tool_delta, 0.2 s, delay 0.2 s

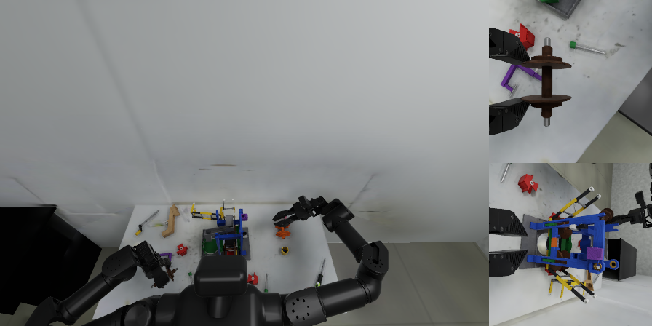R 189 1017 502, -81 57 -13, -16 0 99, 20. L -375 1091 286, -5 99 12, -79 3 -61, 53. Camera 1232, 2 74 67, 100 -2 0

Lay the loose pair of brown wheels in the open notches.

R500500500500500500501 L504418438507503513459
